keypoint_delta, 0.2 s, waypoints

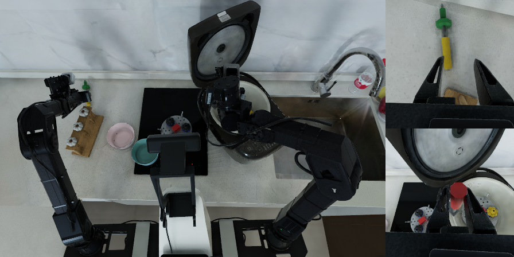R 85 568 389, -3 47 88, 100 6 0, 20. L -489 817 507, -7 75 66, 99 -4 15, 41. Camera 1116, -1 92 39, 100 1 0

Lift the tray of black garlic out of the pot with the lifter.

R481499504510501499470499501 L499505514487506494497504491
